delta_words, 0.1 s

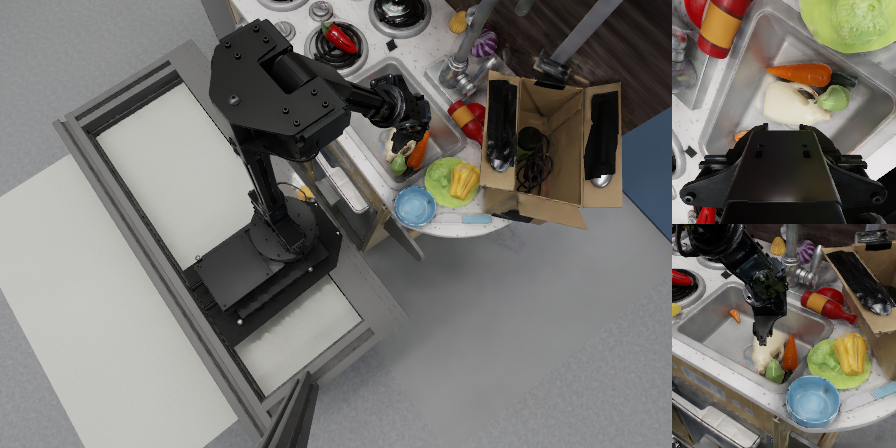R 127 568 317, 20 91 36, -35 41 -84, 26. Camera 691, 0 97 23, 100 0 0

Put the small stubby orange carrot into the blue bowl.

R left 13 down 13 away 36 tipaway 4 cw 4 open 1
